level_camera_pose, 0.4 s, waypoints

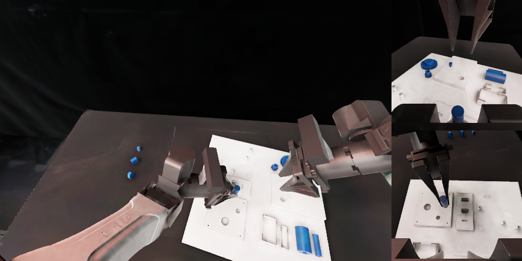R 230 398 162, -65 74 14, 24 3 97, 35. L 114 471 159, 96 26 8, 10 -4 -99, 12. Camera 550, 2 78 63, 100 -2 0
R558600290435574514524503597035 L529618290596526508510496401012

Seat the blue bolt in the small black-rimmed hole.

R563600293445577530548500588034 L509616292594523526527500404000
